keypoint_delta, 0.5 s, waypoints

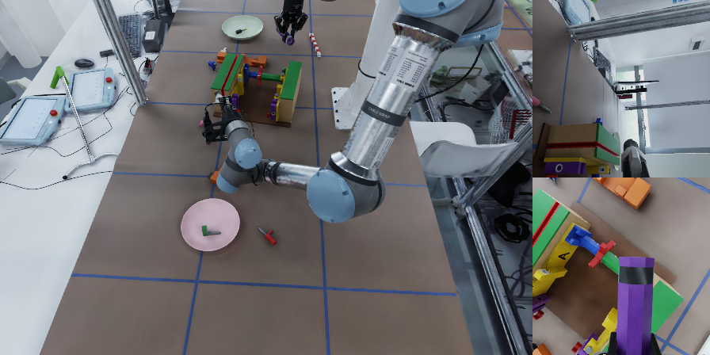R 84 747 1212, -10 99 -6, 91 12 40, 31. L -156 784 879, -34 17 92, 3 -98 19, 11. Camera 1026, 0 82 58, 100 0 0

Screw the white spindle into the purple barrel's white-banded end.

R471484479526502511470495486 L503505508497494499501473507
